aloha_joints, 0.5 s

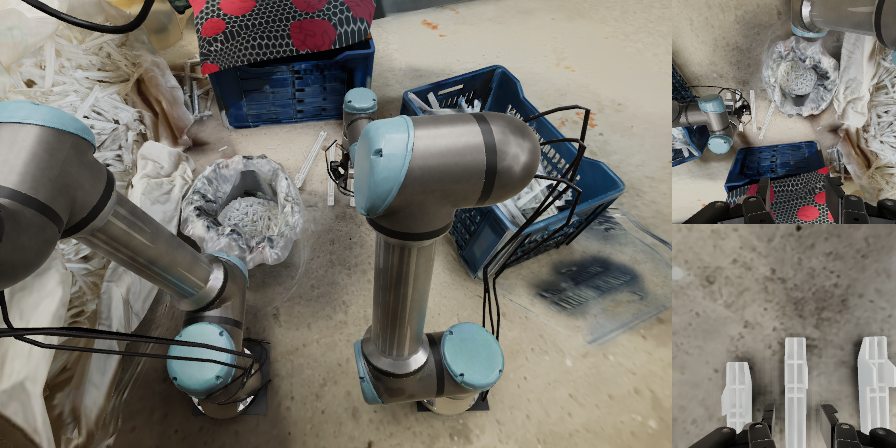R joints 95 -68 112 -134 -90 10, 525 -59 20, 0 0 -100, 8 100 0, 41. L joints 1 -107 31 -15 -61 -88, 261 173 721, 48 -1 -88, 1 100 -1, 49. Camera -172 16 934, 53 -2 -85, -2 -100 1
[0.015, -1.871, 0.542, -0.263, -1.073, -1.542, 0.56, 1.663, -1.189, 1.954, -2.334, -1.572, 0.171, 0.46]

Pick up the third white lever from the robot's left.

[0.015, -1.871, 0.542, -0.263, -1.073, -1.542, 0.57, 1.664, -1.179, 1.963, -2.357, -1.572, 0.176, 0.01]
